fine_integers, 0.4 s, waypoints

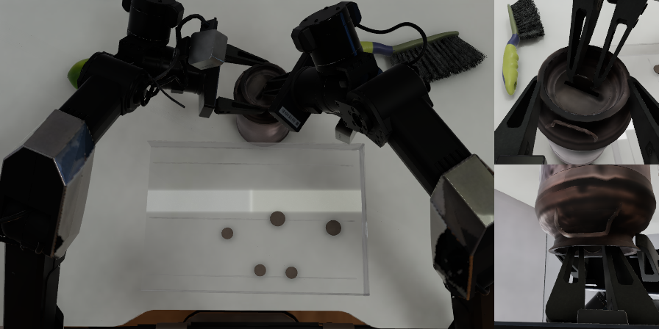R 401 -24 154, 32 54 -78, -86 51 -1, 17. L 406 -7 151, -10 -96 -26, -99 10 0, 67. Camera 103 1 876, 25 1 -97, 0 -100 -1
40093,-2440,15358,-12517,21774,4368,1720,40604,-664,15146,13138,-14561,10046,6729

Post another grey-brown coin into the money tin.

40114,-2415,15213,-12598,21685,4220,300,40682,-680,15151,13239,-14565,9972,6050
